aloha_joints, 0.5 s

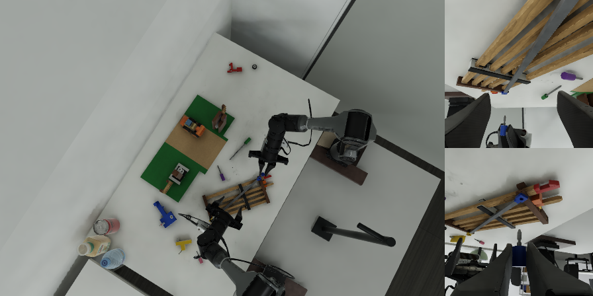R joints 17 97 -52 55 61 52, 227 -62 103, -19 69 -70, -94 -33 -6, 13. L joints -8 100 -48 -61 55 -54, 269 102 70, -2 -70 -71, 100 -4 1, 69. Camera 291 131 1440, 8 -14 -99, -86 -50 0
[-0.142, 1.754, -0.836, -1.062, 0.968, -0.940, 0.78, 0.305, 1.695, -0.904, 0.957, 1.072, 0.914, 0.15]

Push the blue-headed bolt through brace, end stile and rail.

[-0.142, 1.754, -0.836, -1.062, 0.968, -0.940, 0.79, 0.327, 1.814, -0.911, 0.998, 1.051, 0.872, 0.00]
